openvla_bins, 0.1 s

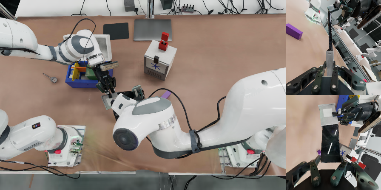R -4 9 688, 12 -30 95, -23 -94 -27, 72. L -174 1 790, 37 91 20, -47 37 -80, 25. Camera 933, -2 -31 -95

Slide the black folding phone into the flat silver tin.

126 126 128 126 130 125 94 128 128 128 128 128 128 0
